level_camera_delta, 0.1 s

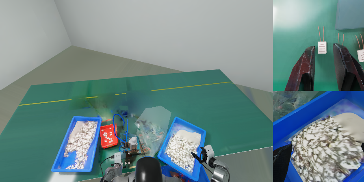R 438 877 247, -36 59 72, 92 9 38, 82. L -112 1077 207, -5 90 43, 99 -1 15, 18. Camera 1094, 2 74 67, 100 -2 0

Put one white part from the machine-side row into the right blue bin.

R500500500500500500500 L498506499500500501499
